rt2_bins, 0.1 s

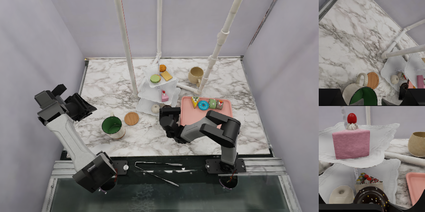R 305 -12 43, 97 6 -24, 6 -100 -4, 56. L 210 344 243, 68 -23 -69, 31 -77 56, 32. Camera -167 42 961, 49 -1 -87, -1 -100 0

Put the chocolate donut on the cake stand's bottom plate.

0 126 127 127 128 128 128 81 128 128 128 128 128 128 144
